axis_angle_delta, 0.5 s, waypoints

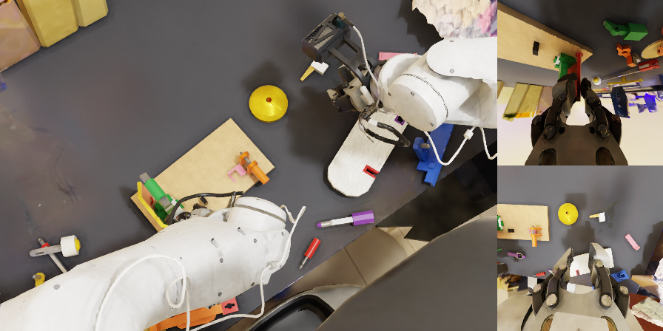R 421 -280 176, 50 8 -86, 17 -99 0, 29. L 390 70 82, 43 32 -85, -63 78 -2, 6. Camera 208 46 1001, 22 -15 -96, -56 -83 0

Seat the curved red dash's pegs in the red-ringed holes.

right position: 0.0 0.0 0.0; rotation: 0.42 0.70 0.58 0.1; gripper: 2.9
left position: 0.1 0.0 -0.5; rotation: -0.24 0.10 -0.97 0.2; gripper: 2.0
